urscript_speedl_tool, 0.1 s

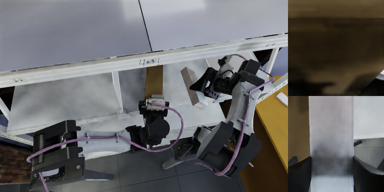R 229 643 353, -52 64 56, 76 64 -2, 62. L 39 642 304, 4 7 100, 100 -1 -4, 60. Camera 808, 0 90 44, 100 0 0

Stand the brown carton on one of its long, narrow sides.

speedl(in_tool([-0.028, -0.012, 0.026, -0.07, -0.23, 0.63]), a=5) # right
rq_move(190) # right
speedl(in_tool([0.037, -0.054, 0.039, 0.19, 0.28, -0.03]), a=5) # left
rq_move(200) # left
